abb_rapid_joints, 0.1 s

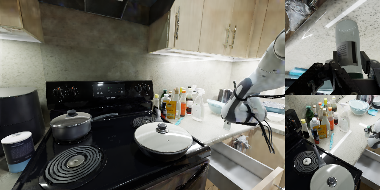R joints -19 42 -15 -112 11 193 9, 612 -451 23, 46 -48 -74, 73 69 0, 40. Camera 165 467 365, 89 -42 -20, -42 -91 2
MoveAbsJ [-19.2,41.8,-15.1,-111.7,11.2,192.6,8.9], vmax, fine, tool0;
g_MoveTo 40.0;

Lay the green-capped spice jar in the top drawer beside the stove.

MoveAbsJ [-18.8,41.0,-15.5,-112.6,11.2,192.5,8.9], vmax, fine, tool0;
g_MoveTo 0.4;
